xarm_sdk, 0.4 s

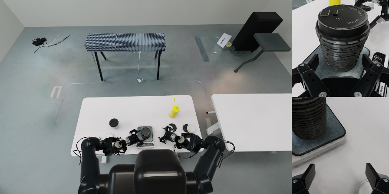R 356 -142 73, 43 54 -73, 86 -50 14, 86. L 337 17 74, 43 -75 -50, -87 -50 0, 87. Camera 56 4 1252, 49 -1 -87, -2 -100 1
right.set_servo_cartesian([355.5, -142.4, 72.7, 169.1, -42.3, 67.3])
right.set_gripper_position(840)
left.set_servo_cartesian([336.9, 17.3, 73.8, -179.7, -59.7, -60.2])
left.set_gripper_position(845)

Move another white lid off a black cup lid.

right.set_servo_cartesian([379.4, -195.6, 67.1, 166.3, -32.6, 67.7])
right.set_gripper_position(850)
left.set_servo_cartesian([345.0, -2.2, 65.6, -180.3, -63.7, -59.9])
left.set_gripper_position(850)
